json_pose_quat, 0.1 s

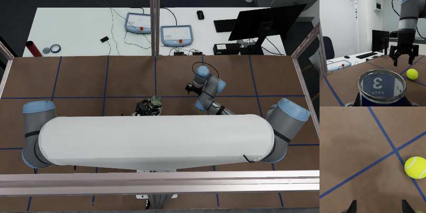R 537 -287 134, 0 -1 -100, -51 -86 0, 87. L 467 -14 172, 68 -70 -23, -72 -70 0, 73. Camera -243 4 1575, 44 -2 -90, -3 -100 1
{"right": {"position": [0.537, -0.287, 0.134], "rotation": [0.003, 0.964, -0.266, 0.002], "gripper": 0.087}, "left": {"position": [0.467, -0.014, 0.172], "rotation": [0.241, 0.722, -0.305, 0.572], "gripper": 0.073}}

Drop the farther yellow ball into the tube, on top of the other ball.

{"right": {"position": [0.530, -0.395, 0.106], "rotation": [0.003, 0.964, -0.267, 0.002], "gripper": 0.088}, "left": {"rotation": [0.241, 0.723, -0.305, 0.571], "gripper": 0.033}}
